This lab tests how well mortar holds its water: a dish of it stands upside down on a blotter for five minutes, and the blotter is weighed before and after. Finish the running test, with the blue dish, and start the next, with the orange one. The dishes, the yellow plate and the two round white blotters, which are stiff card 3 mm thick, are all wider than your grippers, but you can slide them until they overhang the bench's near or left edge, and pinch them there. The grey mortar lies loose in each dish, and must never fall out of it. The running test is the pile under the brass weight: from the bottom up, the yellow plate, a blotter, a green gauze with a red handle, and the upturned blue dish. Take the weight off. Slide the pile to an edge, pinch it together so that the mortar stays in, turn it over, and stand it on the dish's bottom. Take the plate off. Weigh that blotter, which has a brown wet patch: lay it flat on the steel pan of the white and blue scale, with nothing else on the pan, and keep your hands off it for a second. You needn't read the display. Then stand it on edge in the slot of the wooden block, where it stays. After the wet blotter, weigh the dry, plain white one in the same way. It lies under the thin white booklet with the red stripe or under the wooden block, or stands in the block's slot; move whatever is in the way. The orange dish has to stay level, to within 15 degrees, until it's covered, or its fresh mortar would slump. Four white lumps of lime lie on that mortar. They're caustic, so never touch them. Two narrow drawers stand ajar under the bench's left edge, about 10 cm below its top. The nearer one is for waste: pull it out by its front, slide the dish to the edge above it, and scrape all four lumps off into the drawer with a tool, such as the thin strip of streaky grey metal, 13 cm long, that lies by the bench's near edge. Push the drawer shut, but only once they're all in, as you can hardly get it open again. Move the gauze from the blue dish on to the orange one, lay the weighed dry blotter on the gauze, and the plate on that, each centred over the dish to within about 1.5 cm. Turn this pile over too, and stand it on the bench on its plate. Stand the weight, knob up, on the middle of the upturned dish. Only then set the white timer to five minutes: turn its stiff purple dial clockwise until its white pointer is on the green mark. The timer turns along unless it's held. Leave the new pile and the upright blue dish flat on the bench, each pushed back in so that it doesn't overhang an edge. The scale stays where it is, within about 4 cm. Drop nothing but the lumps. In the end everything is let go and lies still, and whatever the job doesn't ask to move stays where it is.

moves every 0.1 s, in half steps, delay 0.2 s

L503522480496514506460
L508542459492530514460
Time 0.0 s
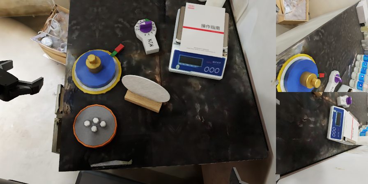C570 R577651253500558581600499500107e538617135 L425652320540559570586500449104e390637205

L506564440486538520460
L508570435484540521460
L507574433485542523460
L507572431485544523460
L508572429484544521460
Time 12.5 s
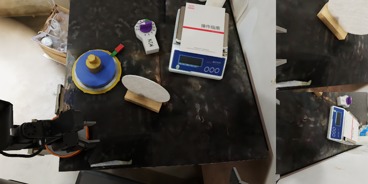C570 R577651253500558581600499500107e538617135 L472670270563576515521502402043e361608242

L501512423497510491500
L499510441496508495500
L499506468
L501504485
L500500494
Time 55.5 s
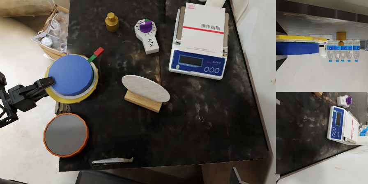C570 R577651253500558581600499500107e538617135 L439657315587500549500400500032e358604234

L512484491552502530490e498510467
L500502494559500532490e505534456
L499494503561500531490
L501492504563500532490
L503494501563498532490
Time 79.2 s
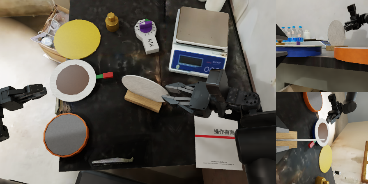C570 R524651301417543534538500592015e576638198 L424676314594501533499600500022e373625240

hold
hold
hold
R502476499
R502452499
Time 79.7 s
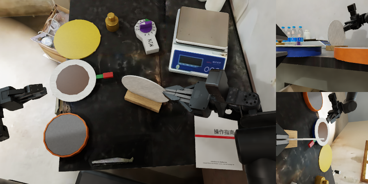C570 R524651301417543535538500592003e576637198 L424676314594501533499600500022e373625240

R501438502
R501442502
R501466502
R501486502
hold
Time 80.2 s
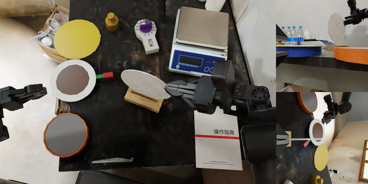C570 R525640301417543535538499592003e577636197 L424676314594501533499600500022e373625240

hold
R525504476508514497498
R551508449517528494498
R572520424523538492498
R581524414524542491498
R586526409524546491498
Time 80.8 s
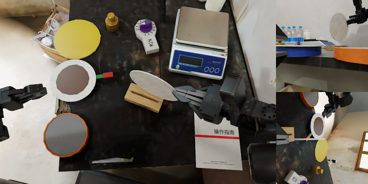C570 R535641292428540557556484582003e570635178 L424676314594501533499600500022e373625240

R587526408524546489498
R587528408524546489498
R587528408524546489498
R578530416523536476498
R568530426521528465498e468438437
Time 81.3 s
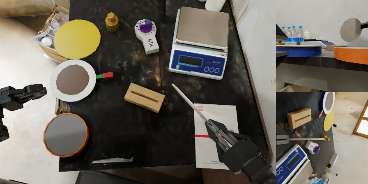C570 R555644273457528586577462551003e553627147 L424676314594501533499600500022e373625240

R554526439519518448498e502442452
R539530445514508435498
R536522453515504431498
R540520453515506431498e488472479
R541518455517506430498e490470478
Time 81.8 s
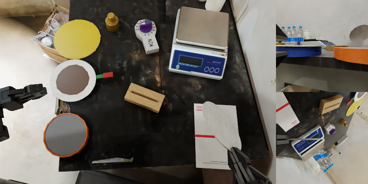C570 R568650259483524596552420530003e542617135 L424676314594501533499600500022e373625240

R536520453515504431498
R531516463511506445498
R528510471510506458498e487482488
R514502486507502478498e508480488
R497504492
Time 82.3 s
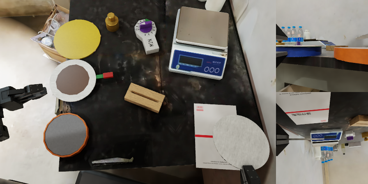C570 R577654249500515599502401515003e537614133 L424676314594501533499600500022e373625240

R496500500
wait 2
L515500505
L528500511
L533498515
L532496516
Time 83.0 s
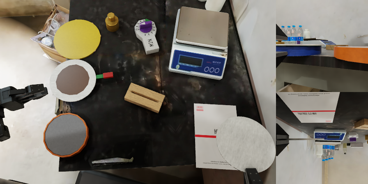C570 R577654248500516599500401516003e537612131 L427676315594501533499600500022e374626240

L521496509
L510496503
L503498501502500499478
L503498501502500499478
L502500499500500500487
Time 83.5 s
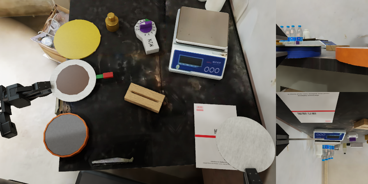C570 R577654248500515599500401515003e537612131 L430676316594501533499600500013e375627241

hold
hold
hold
L500484500
L500466500
L498460501
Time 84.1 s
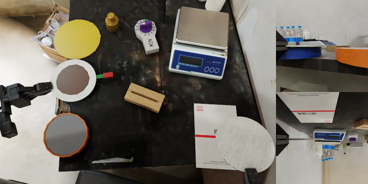C570 R577654248500515599500401515003e537612131 L430674316594501533499600500003e374627240

L498466501
L500480500
L500492500
hold
hold
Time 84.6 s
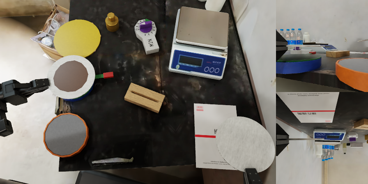C570 R577654248500515599500401515003e537612131 L430668316594501533499600500003e373627236

hold
L528480507500492500498
L558460513499484503498
L587440515499478503498
L601432518498474505498
L612436520499474503498
L616444521499478503498
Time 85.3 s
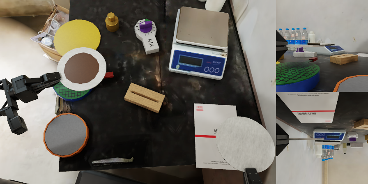C570 R577654248500515599500401515003e537612131 L449658321587507549494600497003e381634226

L624460522498482501498e568544481
L629470527500484500498e578544497
L636482528500486500498
L639482530499486498498
L638484532499486498498
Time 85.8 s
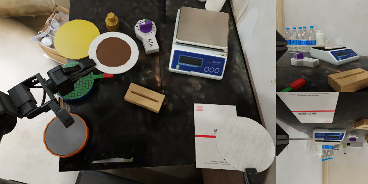C570 R577654248499515599500401515003e537612131 L476652327577511563491599493003e397643221

L638484532499486498498e577522542
L638486532499486498498e570514551
L642490526501488502498
L643488528498488501498
L640488531497486499498e601494559
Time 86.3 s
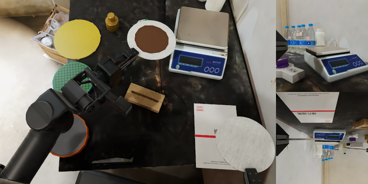C570 R577654248499515599500401515003e537612131 L509651336567513573491599491003e420649230

L635488531498486501498e572482591
L638488528501488504498
L624486522501492504498
L608488520501494504498
L564506512
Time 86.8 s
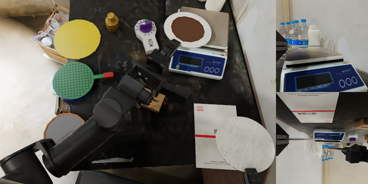C570 R577654248499515599500401515003e537612131 L542651345555517582493599485003e440645248

L532520505508502504498
L509522501
L503506503
L501494504
L499496503
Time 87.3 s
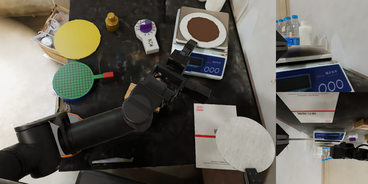C570 R577654248499515599500401515003e537612131 L549654345555516582491599487003e446639259

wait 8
L501512502
L501524504
L501522502
L502506499
L502522499498500501514
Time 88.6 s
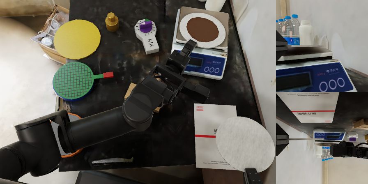C570 R577654248499515599500401515003e537612131 L549656346555515582491599488003e446639260

L502544499498500501514
L501534497501500502512
L501510497
L490498485
L480498469
